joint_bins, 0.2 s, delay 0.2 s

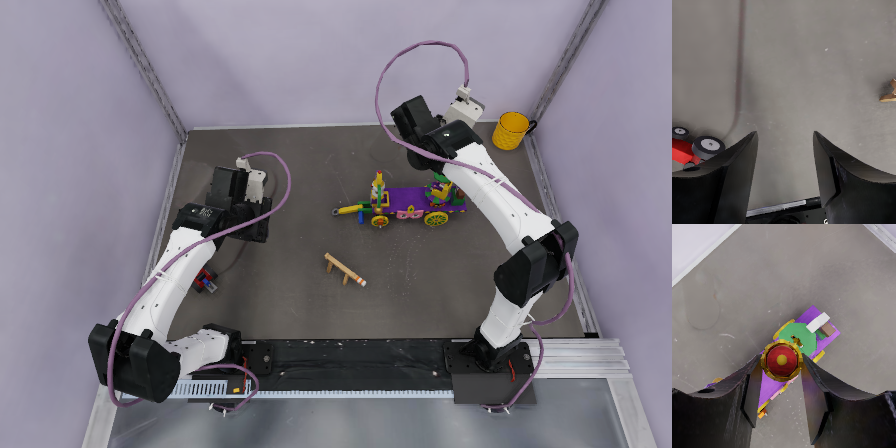R joints 30 100 106 -65 50 60, 402 -203 268, 66 -50 -57, -65 -75 -9, 34. L joints -15 66 60 -49 -1 -1, 268 237 170, 54 -14 -83, -24 -97 0, 48. Camera -162 12 954, 49 4 -87, 0 -100 -4

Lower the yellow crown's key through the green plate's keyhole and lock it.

128 128 122 129 126 129 0 128 128 128 128 128 128 138
